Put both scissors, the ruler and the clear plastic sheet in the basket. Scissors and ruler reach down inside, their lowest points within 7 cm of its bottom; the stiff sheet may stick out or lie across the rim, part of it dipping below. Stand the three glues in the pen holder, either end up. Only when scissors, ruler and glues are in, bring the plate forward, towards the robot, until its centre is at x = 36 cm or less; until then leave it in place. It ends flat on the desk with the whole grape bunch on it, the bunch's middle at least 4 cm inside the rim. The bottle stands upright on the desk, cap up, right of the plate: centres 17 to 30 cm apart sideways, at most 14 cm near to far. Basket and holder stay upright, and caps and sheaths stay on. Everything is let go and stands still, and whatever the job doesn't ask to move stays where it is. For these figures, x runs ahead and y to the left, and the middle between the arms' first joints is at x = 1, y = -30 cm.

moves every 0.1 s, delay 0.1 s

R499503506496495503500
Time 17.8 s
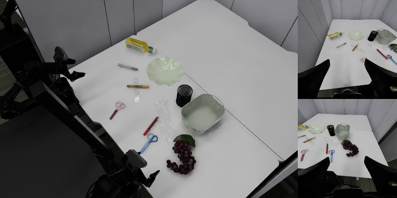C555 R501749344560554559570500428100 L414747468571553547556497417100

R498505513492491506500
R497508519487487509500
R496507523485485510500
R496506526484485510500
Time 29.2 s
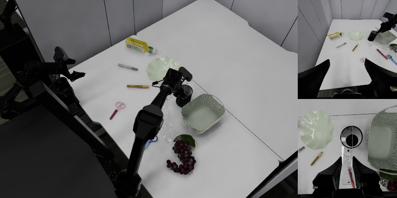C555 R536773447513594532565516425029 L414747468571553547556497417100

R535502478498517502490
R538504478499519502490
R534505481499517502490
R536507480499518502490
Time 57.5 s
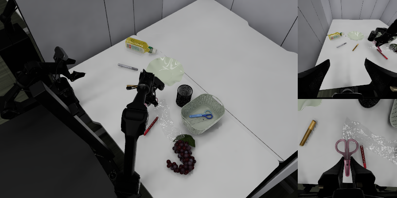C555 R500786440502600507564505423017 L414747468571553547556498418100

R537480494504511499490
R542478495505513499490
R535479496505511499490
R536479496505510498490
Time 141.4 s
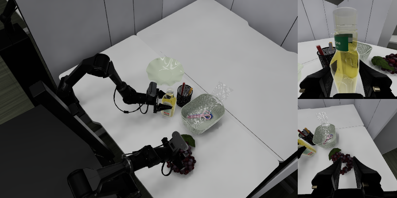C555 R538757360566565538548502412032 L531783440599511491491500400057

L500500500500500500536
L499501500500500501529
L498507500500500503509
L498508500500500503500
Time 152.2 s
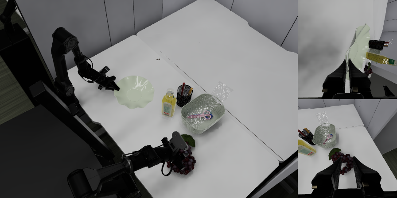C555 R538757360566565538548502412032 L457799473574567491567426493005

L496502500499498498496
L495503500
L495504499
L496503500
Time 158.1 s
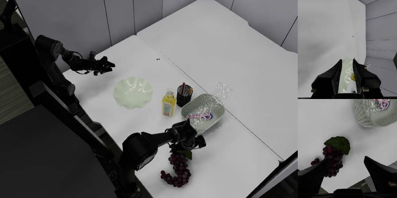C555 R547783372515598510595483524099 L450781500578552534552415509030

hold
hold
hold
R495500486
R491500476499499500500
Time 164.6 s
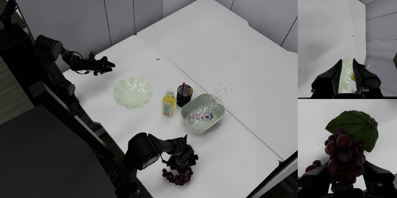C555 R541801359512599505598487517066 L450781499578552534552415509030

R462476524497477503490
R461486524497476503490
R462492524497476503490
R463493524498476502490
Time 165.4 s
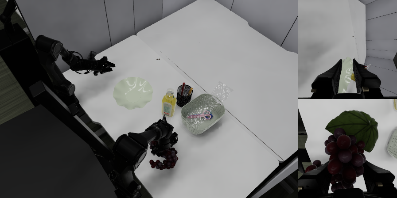C555 R518790376505600503575494566066 L450781499578552534552415509030

R465493524498476501490
R464494524498476501490
R464496524497476501490
R464497525497476501490
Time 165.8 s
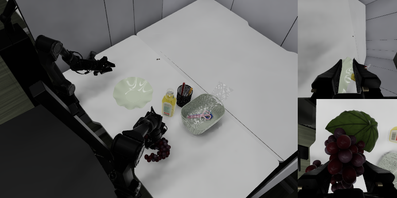C555 R507788386504600503553495584066 L450781499578552534552415509030

R475498516497484501490
R476498518498485501490
R475497522498484501490
R477497521498485501490
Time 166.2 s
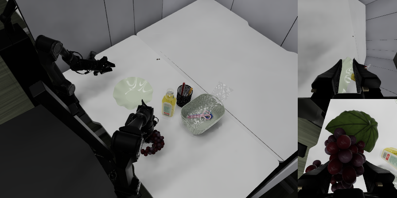C555 R499787394503600502534497594066 L450781499578552534552415509030

R477497524499485501490
R477497527499485501490
R476496531499484500490
R478496535500485500490
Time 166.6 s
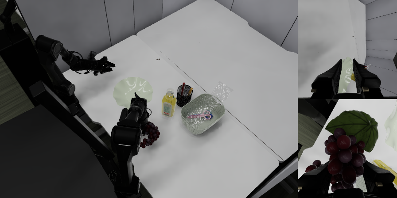C555 R492787404502600503517497598066 L450781499578552534552415509030

R481495536500486500490
R483495537501487500490
R487496526500490501490
R490496526501492501490
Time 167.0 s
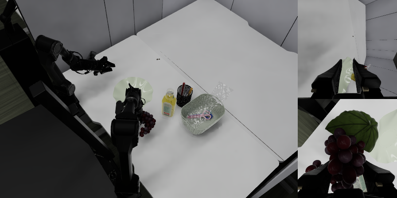C555 R486786418502600505502495600066 L450781499578552534552415509030

R491496530502492501490
R491495537503492500490
R492495528502493500490
R494495529503494500490
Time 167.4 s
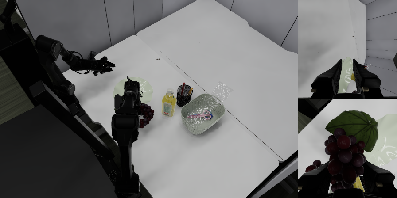C555 R484785428501600508494492600066 L450781499578552534552415509030

R495495532503493500490
R495494538504493500490
R495494529504494500490
R495494529504494500490
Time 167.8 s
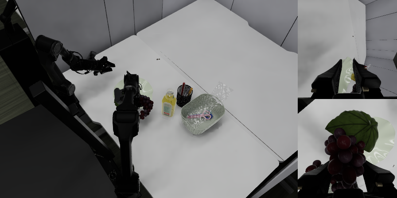C555 R483785441501599513486488598066 L450781499578552534552415509030

R495493533505494500490
R494492539506493500490
R495493530505494500490
R495495530506494500490
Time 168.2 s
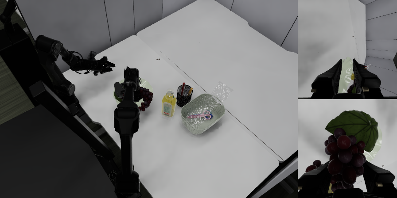C555 R483784453501598519480482596066 L450781499578552534552415509030

R495496534507494500490
R494496540509493499490
R495496528506495500490
R495503521504496500490
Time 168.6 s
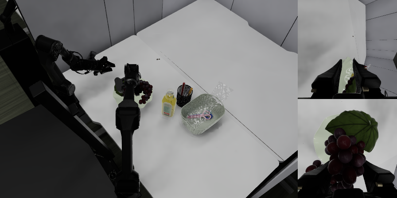C555 R482785465500597526473475593066 L450781499578552534552415509030

R495509518503496500490
R496507513503497500490
R496509508
R496508507
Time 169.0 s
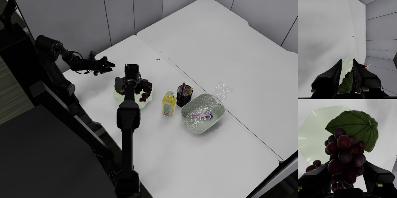C555 R482789470500596528470473592066 L450781499578552534552415509030

R496507508502499500490
R497503506
R497501505
R497500503
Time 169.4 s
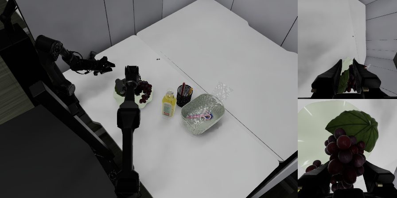C555 R481795471500596527470474592066 L450781499578552534552415509030

R497500504502499500490
R498502503
R498504502
R498504502500500500490
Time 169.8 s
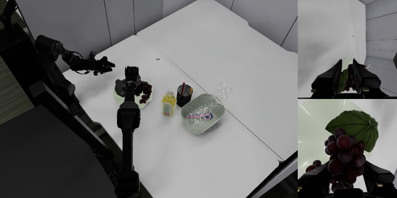C555 R481796472500596527469474592066 L450781499578552534552415509030

R498504502
R498502501
R498502500
R498502499
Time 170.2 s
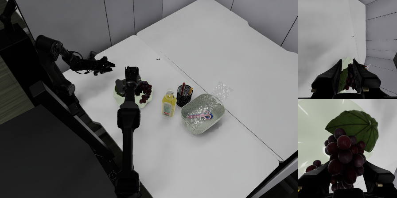C555 R481797472500596528469474591066 L450781499578552534552415509030

R498501499
R498501499
R498501499
R498501499
R498501499
R498501499
R498501499
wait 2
R499501499500499501526
R499501500500500501526
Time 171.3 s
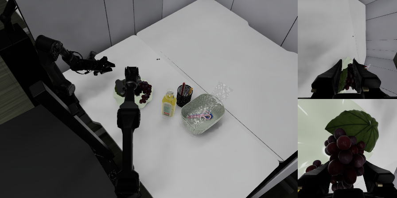C555 R481797472500596528469474591068 L450781499578552534552415509030

R499482493500500500521
R501459489
R504439484503500500500
R505426482506500500500
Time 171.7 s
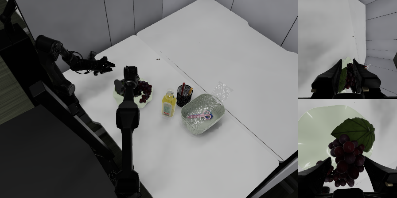C555 R480792470499596528468474591090 L450781499578552534552415509030

R505427482507501500500
R504433484508501500500
R504457489505501500500
R504479494
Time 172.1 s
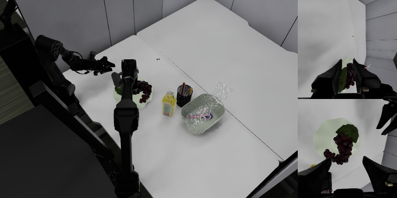C555 R479771466499594534468467589090 L450781499578552534552415509030

R505493497
R505498497
R505498497
R505498498
R504497498
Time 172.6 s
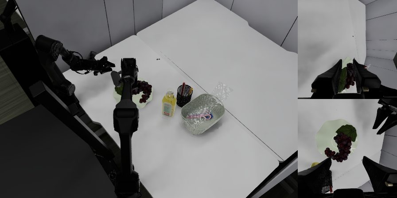C555 R479767465499593536468466588090 L450781499578552534552415509030

R503497499
R502497500
R502497500
R502498500
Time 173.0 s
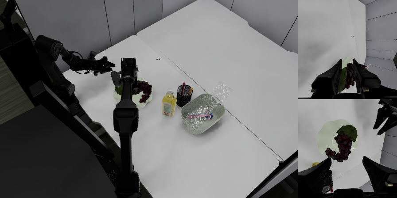C555 R479766464499593536468466589090 L450781499578552534552415509030

R502498500
R502499500
hold
hold
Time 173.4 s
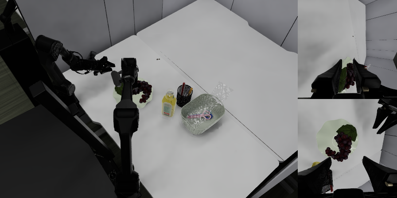C555 R480766464500593536469466589090 L450781499578552534552415509030

hold
hold
hold
hold
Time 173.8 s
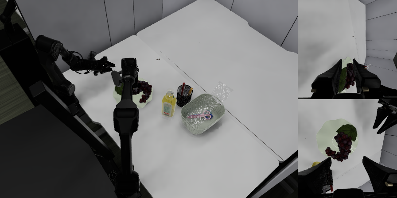C555 R480766464500593536469466589090 L450781499578552534552415509030

hold
hold
hold
hold
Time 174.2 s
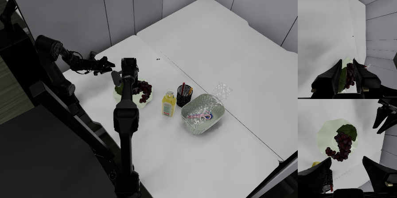C555 R480766464500593536469466589090 L450781499578552534552415509030

hold
hold
hold
hold
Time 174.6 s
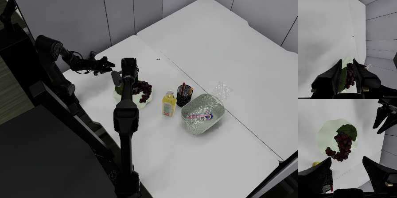C555 R480766464500593536469466589090 L450781499578552534552415509030

done
